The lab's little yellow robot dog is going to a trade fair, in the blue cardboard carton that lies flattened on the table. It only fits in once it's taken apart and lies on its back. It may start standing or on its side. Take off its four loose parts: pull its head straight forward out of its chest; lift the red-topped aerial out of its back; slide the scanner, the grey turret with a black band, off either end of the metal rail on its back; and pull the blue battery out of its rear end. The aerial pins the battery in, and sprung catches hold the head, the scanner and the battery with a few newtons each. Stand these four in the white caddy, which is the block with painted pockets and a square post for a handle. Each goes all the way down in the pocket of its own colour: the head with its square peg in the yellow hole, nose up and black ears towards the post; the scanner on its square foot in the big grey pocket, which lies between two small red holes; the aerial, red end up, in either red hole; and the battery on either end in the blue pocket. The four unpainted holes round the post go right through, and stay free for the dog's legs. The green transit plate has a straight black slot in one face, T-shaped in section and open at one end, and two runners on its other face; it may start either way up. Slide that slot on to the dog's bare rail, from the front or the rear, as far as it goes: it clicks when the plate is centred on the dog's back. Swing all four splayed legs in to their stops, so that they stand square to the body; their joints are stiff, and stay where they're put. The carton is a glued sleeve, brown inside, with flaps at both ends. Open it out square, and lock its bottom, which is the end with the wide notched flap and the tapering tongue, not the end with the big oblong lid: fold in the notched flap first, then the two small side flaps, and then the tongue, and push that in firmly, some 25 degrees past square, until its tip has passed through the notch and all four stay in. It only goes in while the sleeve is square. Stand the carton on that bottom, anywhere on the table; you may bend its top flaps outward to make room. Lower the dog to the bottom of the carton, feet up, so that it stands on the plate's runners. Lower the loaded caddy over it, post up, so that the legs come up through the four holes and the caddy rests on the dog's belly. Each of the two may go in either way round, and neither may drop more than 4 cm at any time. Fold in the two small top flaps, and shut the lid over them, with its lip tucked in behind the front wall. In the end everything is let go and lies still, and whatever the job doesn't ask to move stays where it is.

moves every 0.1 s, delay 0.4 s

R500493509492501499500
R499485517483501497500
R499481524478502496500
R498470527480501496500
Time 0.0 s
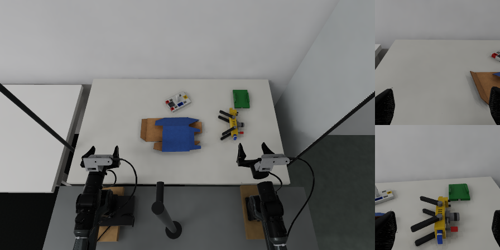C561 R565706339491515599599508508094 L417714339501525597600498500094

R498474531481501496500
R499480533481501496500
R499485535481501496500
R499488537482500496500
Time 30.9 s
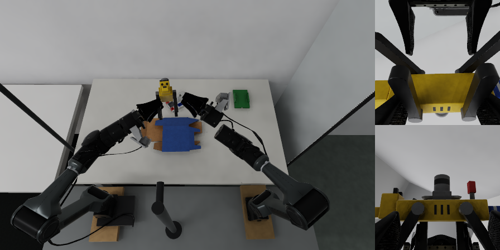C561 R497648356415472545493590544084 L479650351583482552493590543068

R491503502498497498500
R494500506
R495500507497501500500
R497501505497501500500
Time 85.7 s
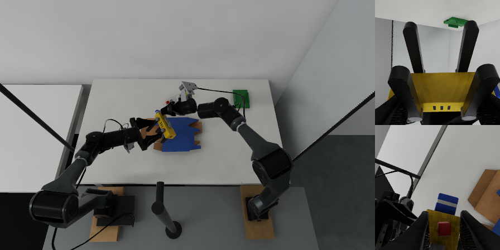C561 R478693369416552514552570549032 L471697353586531541456505589067

R500499498
hold
R501499499500500501468
R501499499500500501468 L499500500
R505494503501501501483
R509489508503501501492
R515481513503502501492
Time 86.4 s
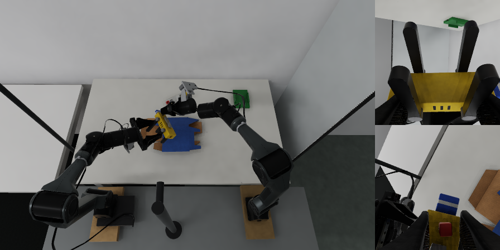C561 R478693369416552514552570549025 L471697353586531541456505589067

R519476517504502501492
R520477512502501500492
R520482506499499499492
R514490502
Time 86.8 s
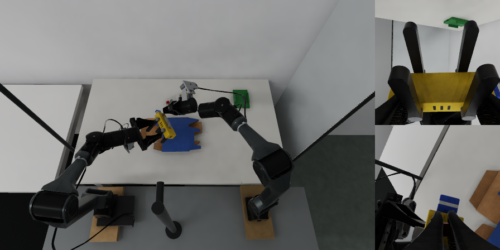C561 R479691370415551514551571548009 L471697353586531541455505589067

R508496501
R504499502
R503499504
R503499504
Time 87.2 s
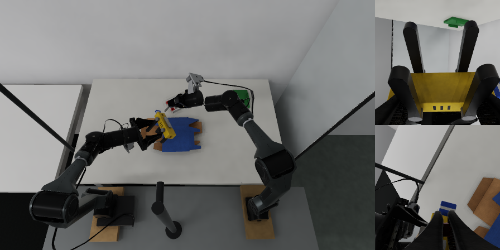C561 R484684373415550514550571549009 L471697353586531541456505589067

R503499504
R501500509505502493492
R500502514510503487492
R498514521511504481492 L500501502494497497490
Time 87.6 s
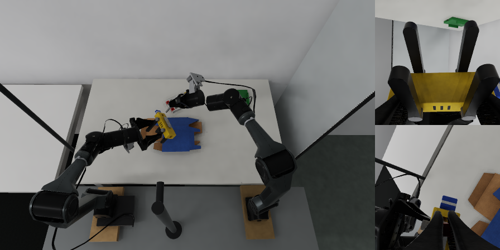C561 R485684372415551512550571549009 L471697353586531541456505589067

R497529527509505479492 L499502503487495493490
R497540532507506479492 L499502504483493491490
R496544535507507480492 L499501505482492490490
R497537533507507484492 L500500504485493491490
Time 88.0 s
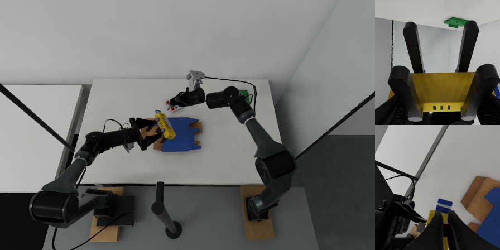C561 R486683374419557516556564553009 L471697353586531541456506589067

R496534533508507485492 L499500505486493492490
R496533533509506486492 L499500505486494492490
R495533535511506486492 L498500506486493492490
R497534536512505486492 L499500505486493491490
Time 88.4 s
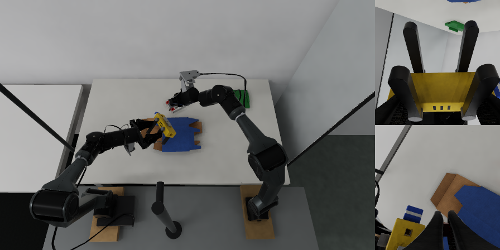C561 R485695380435573522570546555009 L471698353586531541451523584067

R498533537513505486492 L499499505486493491490
R498531538514505486492 L499500505486493491490
R499517530513504490492 L499500504490495494490
R502509531515503491492 L499500504489495494490
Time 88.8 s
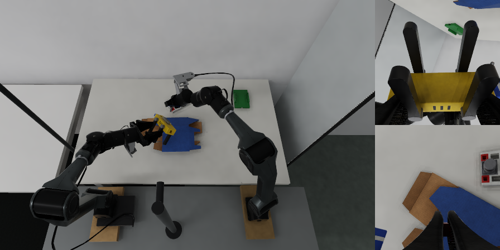C561 R484707387449582526578532554009 L471698354586531542449539577067

R504503533517503491492 L499500504488495493490
R505501535519503491492 L499500505488494493490
R504498530517502493492 L499499504491495494490
R501493522514501496492 L498499505488494492490
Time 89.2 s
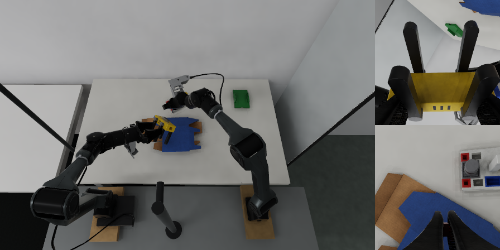C561 R484720394462587531583517552009 L470698354585530543448552568067

R499487516512500498492 L498501506484492490490
R497484514511499500492 L498501506480491488490
R497483513511499500492 L498501506479491487490
R497483513511499500492 L498501506479491487490
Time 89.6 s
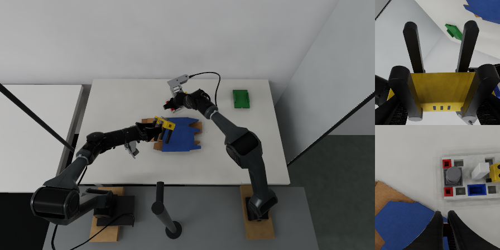C561 R486725400471587539586505551009 L470699355585530543448563559067

R498484513510499500492 L498501506479491487490
R498485511509499500492 L498500505479491487490
R499488508506499500492 L498500505479491487490
R499492504504499500492 L498501505479491487490
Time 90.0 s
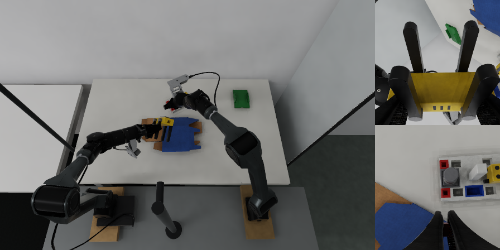C561 R486726401472587540586504551009 L470699356585529545452578540067

R499494502 L498501505479492487490
R500496500 L499501505479492486490
R500497500 L499500505479492486490
R500498500 L499499504479492486490
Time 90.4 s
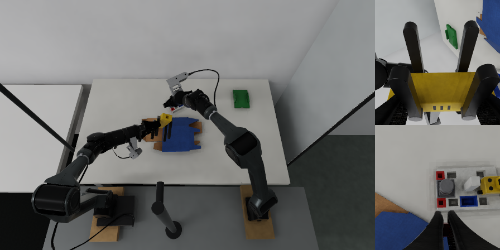C561 R486723404472584546585500552009 L469700357584528546460590517067

L499499504479492486490
L499500504479492486490
L499500504479492486490
L499500504479492486490
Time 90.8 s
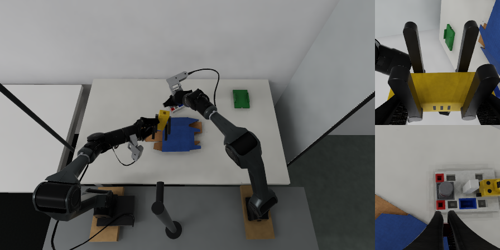C561 R485723404472584547585500552009 L469701359583528548472596492067

L499499504480492486490
L499499504480492485490
L499499504480492485490
L499499503480493485490
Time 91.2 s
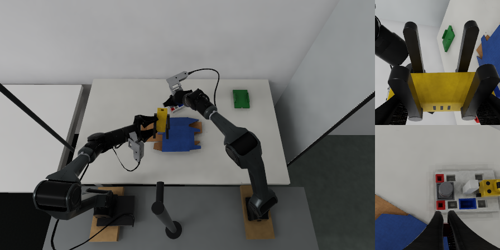C561 R485722404472584547585500552009 L468701360583528549487594468067

L499498503481493485490
L500497502487496490490
L501496501493498494490
L501496500498500497490
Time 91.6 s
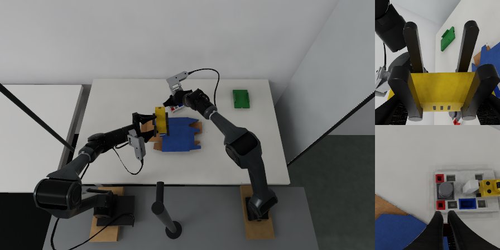C561 R485722404472584547585500552009 L468702361582527550504585448067

L501496500
L502495500
L502495499
L502495499
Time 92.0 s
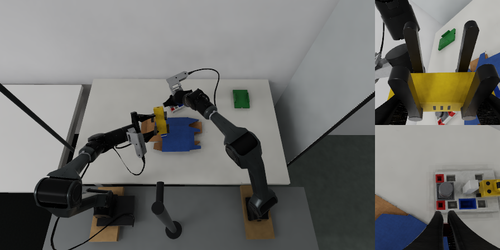C561 R485722404472584547585500552009 L468702362582527551515576437067

L501495500
L501495499
L501496499
L501498499
L501498500
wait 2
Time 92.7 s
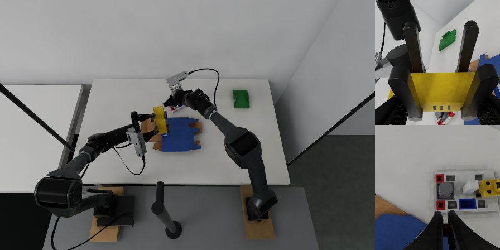C561 R485722404472584547585500552009 L468702362582526551515576436067

hold
hold
R497512506
R494522510
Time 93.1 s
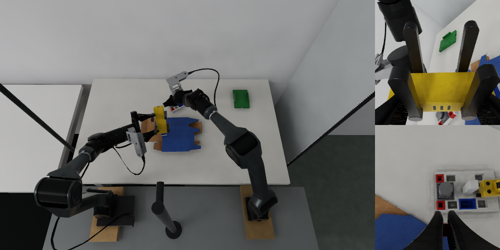C561 R485722404472584547585500552009 L468702362582526551515576437067

R493529513499499499492
R494533512
R497525508
R497519506
R496514506
R496514506500499501492
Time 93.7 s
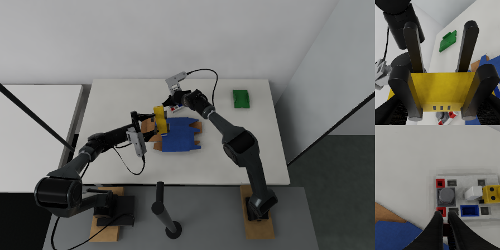C561 R484727407471583547585499553009 L468702362582526551515576437067

R496515504
R497514504
R498513503
R498513503
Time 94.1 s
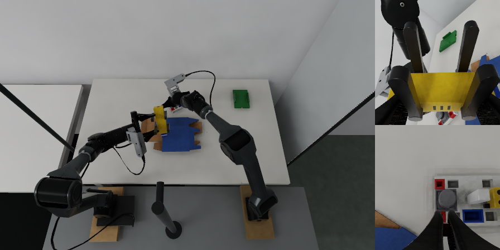C561 R483732409472584547584499554009 L468702362582526551515576437067

R497512504500500501492
R498509504
R498507502
R500506501
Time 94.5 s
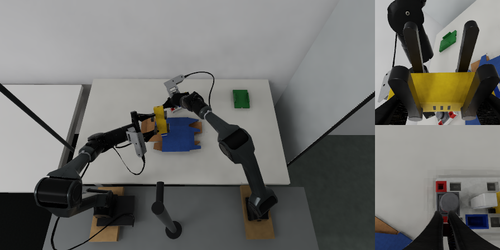C561 R482735410471584547584499554009 L468702362582526551515576437067

R500505500
R500505500
R500505500
R501504500
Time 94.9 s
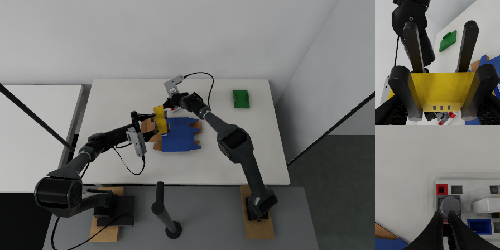C561 R481737411470583547584499555009 L468702362582526551515576437067

R501502500
hold
hold
hold
R501506498
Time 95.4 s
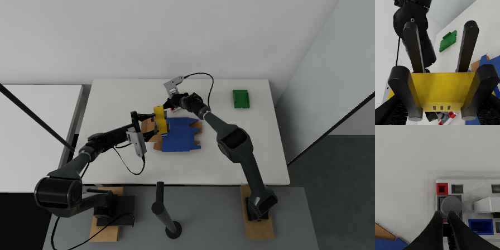C561 R481738411470583547584499555009 L468702362582526551515576437067

R501510497499500499492
R501509498
R500506498
R500506498
R501505497
R501504497
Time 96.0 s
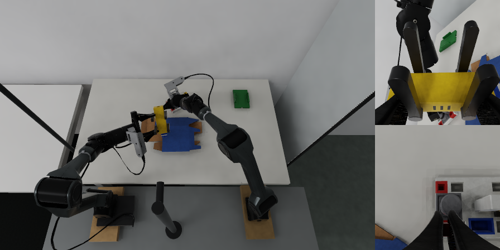C561 R481739411470583547584499554009 L468702362582526551515576437067

R501504496
R502504494
R502504495
R501504496
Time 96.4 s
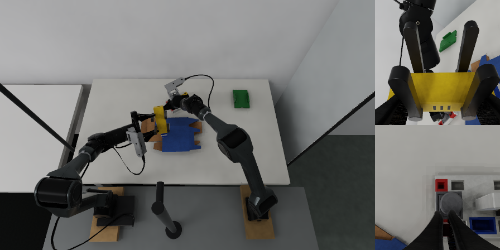C561 R482740411470583547584500554009 L468702362582526551515576437067

R502507496
R502509496
R502509496
R501510496
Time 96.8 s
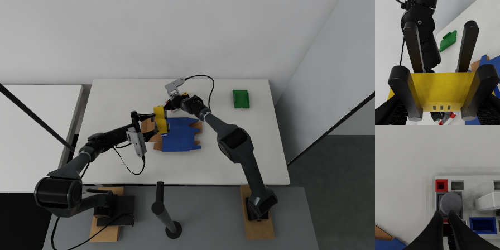C561 R482740411470583547584500554009 L468702362582526551515576437067

R501510496
R501510496
R501510496
R501510496
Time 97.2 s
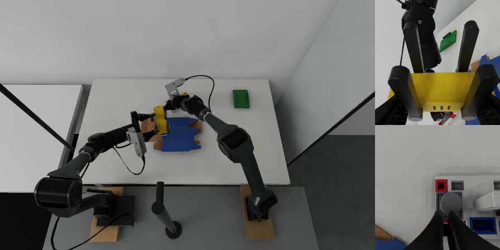C561 R482740411470582548584500554009 L468702362582526551515576437067

R501509496
R501509496
R501508496
R501508496
R501507496
R501503499
R500497500
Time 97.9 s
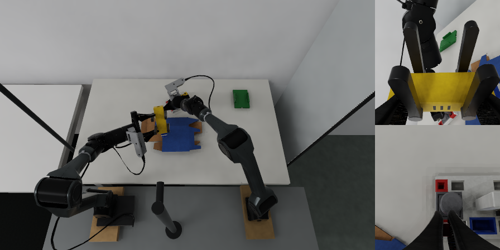C561 R482740411469582548584500554009 L468702362582526551515576437067

R500497500
R500498500
R500498500
R500498500
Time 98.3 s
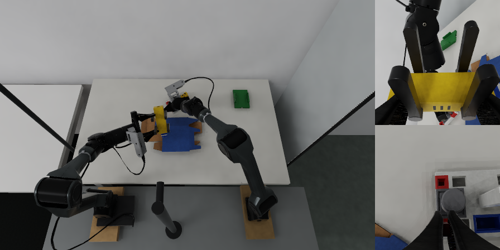C561 R482743410470583546584500554009 L468702362582526551515576437067

R500498500
R500498500
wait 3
R500495501501500501514
R499493501501500501511
R499486502502500502508
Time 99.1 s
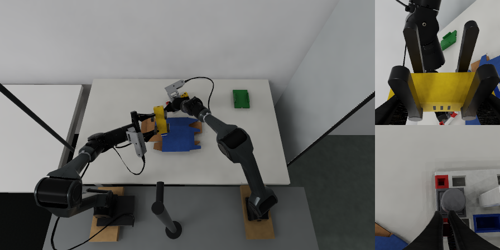C561 R482743410471584546584499555009 L468702362582526551515576437067

R497478504504500503500
R499463503505500504500 L495500498498497498490
R502449502505500504500 L490500495497495497490
R501453503505500504500 L491501495496496497490
R505451501505499504500 L491503494493496495490
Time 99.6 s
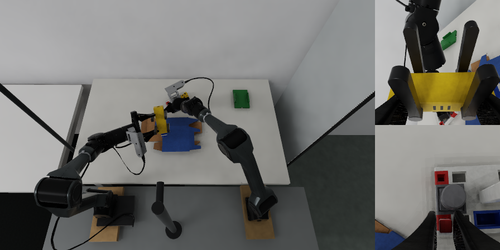C561 R483744409472585545584499555020 L468702362582526551515576437067

R510451497505499503500 L491503492491496493490
R512453496504498503500 L492503490491496493490
R510451490504495504500 L492503489489496491490
R508452485504492505500 L492504489488496490490
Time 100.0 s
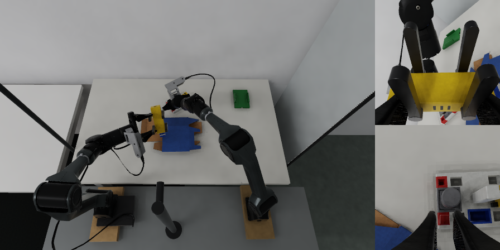C561 R483735408471584546584499555020 L465701361580525554520575437067

R506460485504492505500 L494505489488497491490
R502461481504490507500 L495505490488497490490
R500462477504488508500 L496506491487497490490
R498465477504488508500 L497506492487497490490
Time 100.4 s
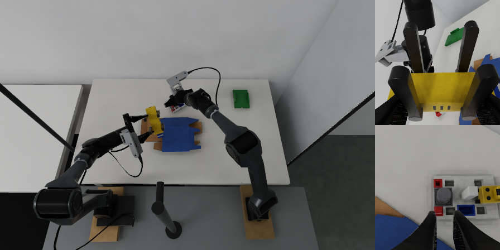C561 R486722405468583547581499558020 L462700360578523558530567432067

R496465475504487509500 L497506494486497490490
R495465472504487510500 L498506495486497490490
R495468472504488510500 L498506496486498490490
R493468470504488510500 L500507498486498490490
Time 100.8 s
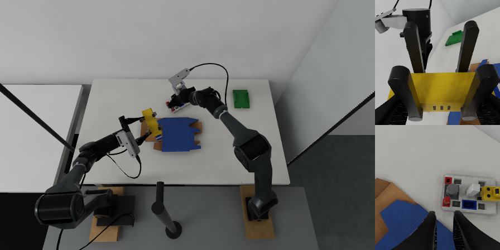C561 R487712398459580544574500568020 L459700358577522560540556428067

R493469468504488510500 L501507499485499490490
R493471469503489509500 L501508500485499490490
R492472468504488510525 L501509503484498490490
R490472467504487510525 L502509506483498489490
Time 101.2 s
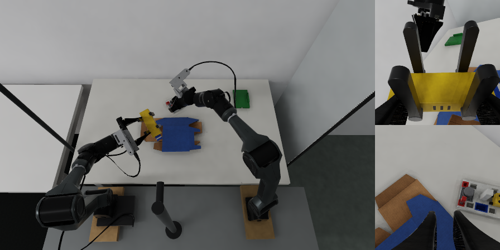C561 R486702388447575540562502578020 L458701358576522561549542424067

R490477472503489510513 L502508507485499491490
R490480476502490509500 L503509510483498490490
R490483478500491509500 L504509512481497488490
R492489486498494508500 L506510513479497487490
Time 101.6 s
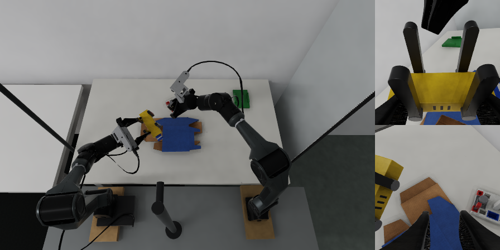C561 R485693377437569536549500587037 L457701358576522561555527421067

R493493493497497507500 L506510514478496487490
R494496499496500506500 L506510513479496486490
R495498501495501505500 L507509512479495486490
R495498501495501505500 L507509510479495486490
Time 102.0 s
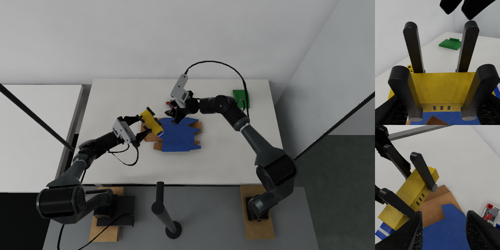C561 R483687369430564531538496592044 L458702361577523559559507420067

R495497501495501505500 L507508509480495486490
R495498501496501505500 L507507508480495486490
R496499501497501504500 L507506507481496486490
R498501501498501502500 L506505506481496485490
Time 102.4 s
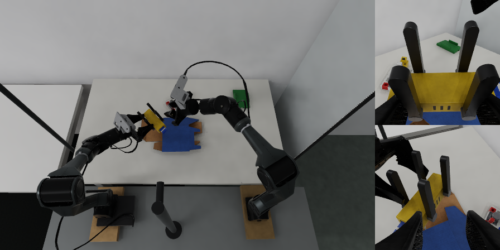C561 R483686368429563530536496593044 L460704365577525559563481425067

R499503502 L506504504482495485490
R500503503 L506503503482495485490
R500502503 L505503502483495485490
R500501502 L505503501483496485490
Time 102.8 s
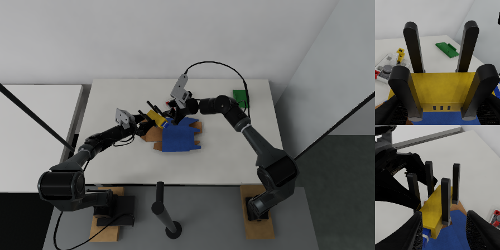C561 R482685367426561529537500593044 L461705368577525559563457436067

L504503500483496484490
L504503499483496484490
L504503498483496484490
L504502496483496484490
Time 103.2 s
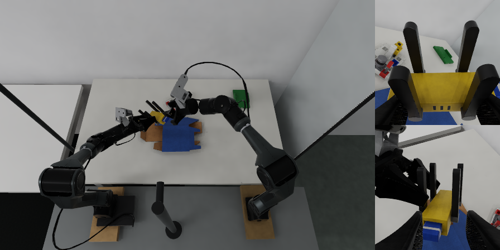C561 R482686368426561529537501593044 L462705370576523561559436451067

L503502495483496483490
L502502496483496483490
L502500496484496483490
L503500495490499489490
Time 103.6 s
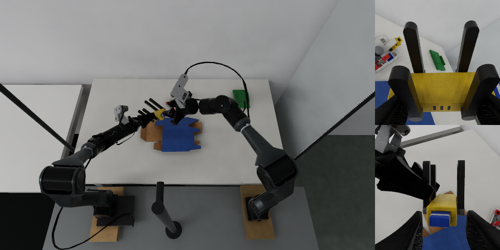C561 R482686368426561529537501593044 L462704372575520563549419468067

L504501494495501494490
L505501494498502498490
L506501494499503499490
L506501493500503500490
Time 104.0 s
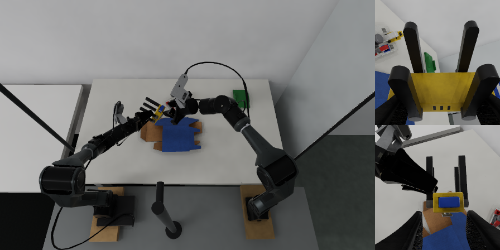C561 R482686368426561529537501593044 L461704372573518566535407487067

L506501493500503500490
L505501494501503500490
L503499496
L503498497
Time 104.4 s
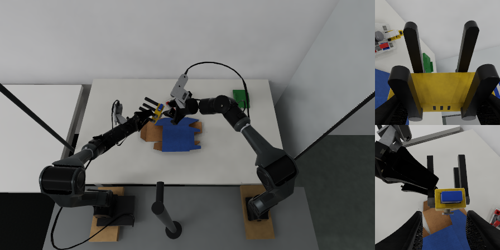C561 R482686368426561529537501593044 L461704372572518567532406490067

L502499498
hold
hold
hold
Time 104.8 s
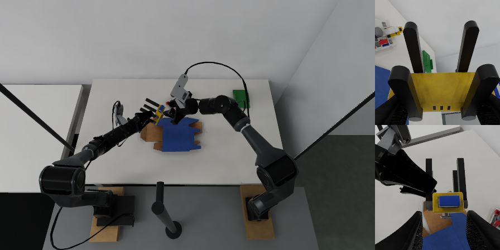C561 R482686368426561529537501593044 L462705371573518566532406490067

hold
hold
R495504503
R490507505
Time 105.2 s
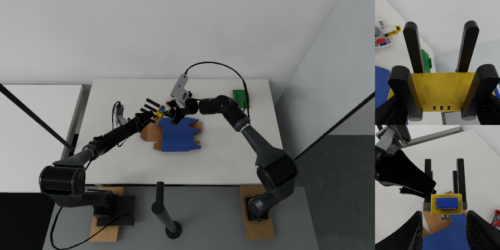C561 R482686368426561529537501593044 L462704371574517565532406489067

R488508506
R488507506
R489503505501499501500
R490501505
R492499504
R492498503
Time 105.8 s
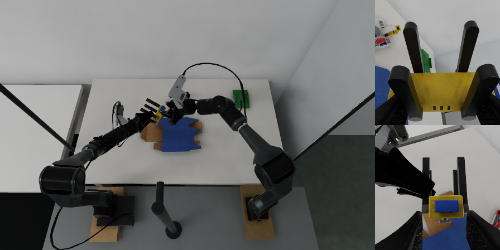C561 R479689369427562529538501593044 L462704371574517565532406488067

R492498504
R492497503
R494496501
R496495500
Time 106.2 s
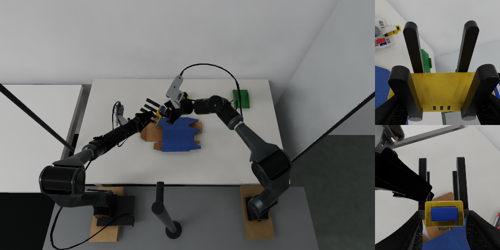C561 R477691371427562529538502593044 L462704371574517565532406488067

R497494499
R498494499
R498494499
R498494499
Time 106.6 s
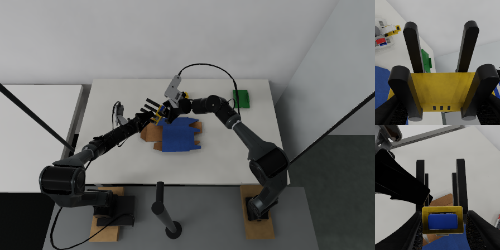C561 R476692372427562529538502593044 L462704371574517565532406488067

R499496500
R500498500
hold
hold
R500500499501500500466
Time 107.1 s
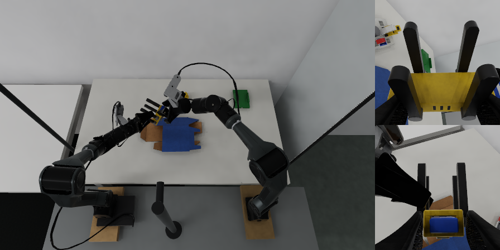C561 R475691372426561529537501593044 L462704371574517565532406488067

R500500500501500500466
R500500500500500500480
R501500499500500500488
R501500500500500500488
